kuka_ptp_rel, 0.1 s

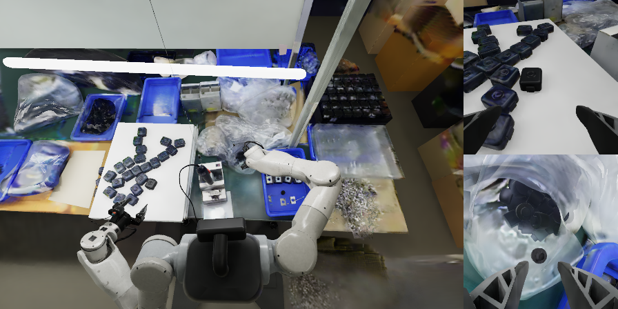R joints -2 -52 -28 -92 111 38 -35, 491 -154 66, 37 1 -93, 50 -85 19, 33. L joints 129 -76 -151 -122 -9 28 -72, 256 405 183, 77 -32 -56, -39 -92 -1, 82. Camera -21 -28 1197, 45 -1 -89, -5 -100 -1

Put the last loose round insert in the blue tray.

R: PTP_REL {A1 0.69, A2 -1.00, A3 -1.36, A4 0.84, A5 -0.95, A6 -0.19, A7 1.38}
R: GRIP(34.3)
